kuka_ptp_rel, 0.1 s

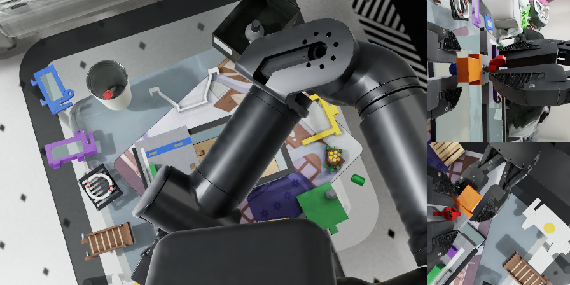R joints -88 -2 114 -122 -52 73 16, 209 36 146, 0 0 -100, 76 65 0, 19. L joints 10 12 -69 -53 -9 -52 76, 200 36 77, 99 0 -10, 0 -100 -1, 18. Camera 130 16 1174, 20 -7 -98, -33 -94 0

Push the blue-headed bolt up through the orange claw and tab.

R: PTP_REL {A1 0.09, A2 0.08, A3 -0.01, A4 0.08, A5 0.00, A6 0.04, A7 -0.03}
R: GRIP(0.0)
L: GRIP(0.0)
